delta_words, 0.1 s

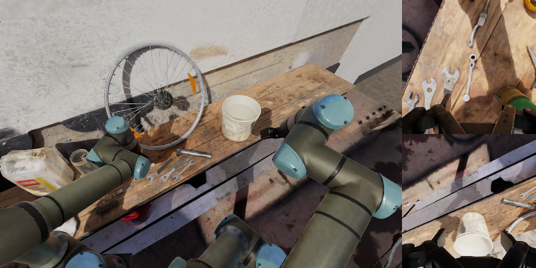R 285 560 452, -1 88 48, -100 2 -5, 87. L -297 857 528, 4 99 11, -85 -2 53, 71. Camera 980, 1 77 63, 100 -1 0

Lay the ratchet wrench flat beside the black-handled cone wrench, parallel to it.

R open 1 L left 36 up 47 near 39 tipaway 10 ccw 13 tipright 5 open 16
